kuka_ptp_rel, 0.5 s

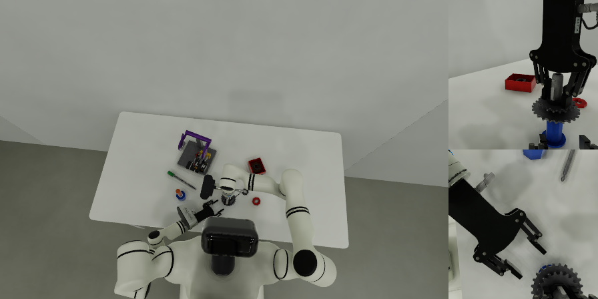R joints 80 109 -141 -75 69 83 -1, 270 -18 83, 0 -1 -100, 99 -17 0, 28. L joints 23 -120 115 68 -114 -48 128, 235 30 43, 53 -77 -35, -82 -57 0, 43. Camera 19 3 1282, 38 0 -92, 3 -100 1

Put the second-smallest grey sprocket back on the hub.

R: PTP_REL {A1 0.46, A2 -0.55, A3 0.65, A4 -0.73, A5 0.47, A6 0.90, A7 0.72}
R: GRIP(38.3)
L: PTP_REL {A1 -7.17, A2 -3.95, A3 2.45, A4 -7.37, A5 -4.73, A6 5.35, A7 3.95}
